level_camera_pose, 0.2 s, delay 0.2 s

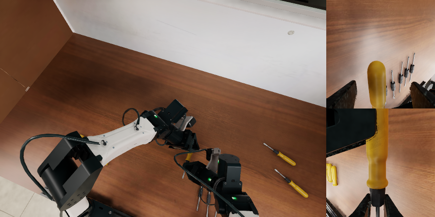R 88 685 75, -56 69 46, 66 71 -26, 13. L 104 676 142, 66 70 -27, 65 -71 -26, 55. Camera 771, 0 91 41, 100 0 0
R522671269444569546566571474013 L526669285566570473565429474055

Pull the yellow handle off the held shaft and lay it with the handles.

R522671269444569546566571474000 L527671285565572474567430475056
